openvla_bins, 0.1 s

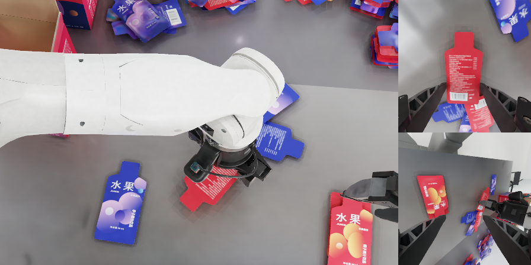R 234 94 669, -58 12 81, -77 -41 -49, 76. L 44 47 792, -2 35 94, -75 -63 22, 65. Camera 787, 0 -39 -92

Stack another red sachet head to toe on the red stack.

123 125 127 154 110 121 239 129 128 121 127 139 125 187
